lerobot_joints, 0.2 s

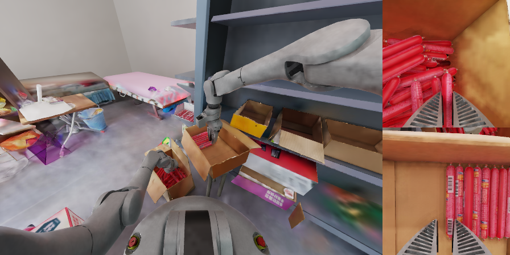R joints 62 -14 -133 -74 38 -21 63, 582 -107 498, 5 -9 -99, 92 40 1, 25. L joints 27 -2 -3 -52 -51 42 31, 616 147 169, 43 -14 -89, 52 -77 38, 15. Base. Camera 38 24 987, 81 0 -58, 0 -100 0
{"right_j1.pos": 61.7, "right_j2.pos": -13.7, "right_j3.pos": -132.6, "right_j4.pos": -74.5, "right_j5.pos": 38.0, "right_j6.pos": -21.1, "right_j7.pos": 62.8, "right_grip.pos": 21, "left_j1.pos": 26.9, "left_j2.pos": -1.7, "left_j3.pos": -3.0, "left_j4.pos": -52.3, "left_j5.pos": -51.5, "left_j6.pos": 41.5, "left_j7.pos": 31.4, "left_grip.pos": 13, "forward.pos": 0.0, "left.pos": 0.0, "turn_left.pos": 0.0}

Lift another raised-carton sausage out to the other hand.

{"right_j1.pos": 61.7, "right_j2.pos": -13.7, "right_j3.pos": -132.6, "right_j4.pos": -74.4, "right_j5.pos": 37.9, "right_j6.pos": -21.1, "right_j7.pos": 62.8, "right_grip.pos": 20, "left_j1.pos": 26.8, "left_j2.pos": -1.7, "left_j3.pos": -3.0, "left_j4.pos": -52.4, "left_j5.pos": -51.5, "left_j6.pos": 41.5, "left_j7.pos": 31.4, "left_grip.pos": 7, "forward.pos": -0.1, "left.pos": 0.0, "turn_left.pos": 0.0}
